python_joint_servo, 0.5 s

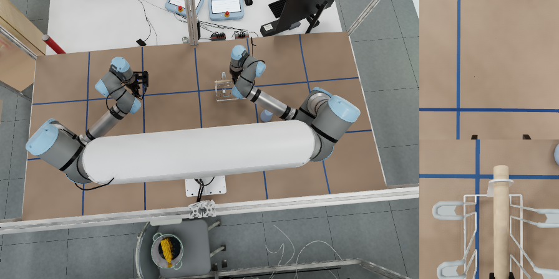R joints 51 -53 99 -105 122 139, 553 -239 215, -1 -1 -100, -100 0 1, 16. L joints -58 -116 -119 -65 -128 48, 489 346 303, 0 0 -100, -100 1 0, 50. Camera -160 -26 1645, 23 -2 -97, -9 -100 -1
right.servo_j([0.884, -0.926, 1.728, -1.832, 2.131, 2.425])
right.gripper.move(0.016)
left.servo_j([-1.017, -2.017, -2.078, -1.140, -2.226, 0.833])
left.gripper.move(0.050)

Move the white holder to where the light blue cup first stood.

right.servo_j([1.115, -1.136, 1.695, -1.723, 2.236, 2.190])
right.gripper.move(0.000)
